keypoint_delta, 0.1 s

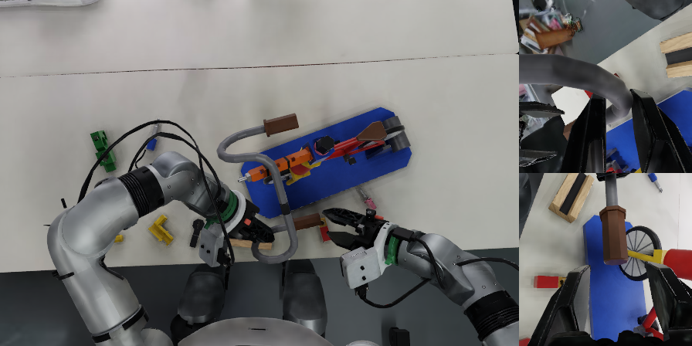R 110 725 22, -73 62 29, -25 -63 73, 39. L 2 752 4, 60 71 -38, -59 71 40, 14. Camera 862, -1 99 15, 100 1 0

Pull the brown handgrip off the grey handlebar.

R498502498497500492496496501 L500500500508490494492510505
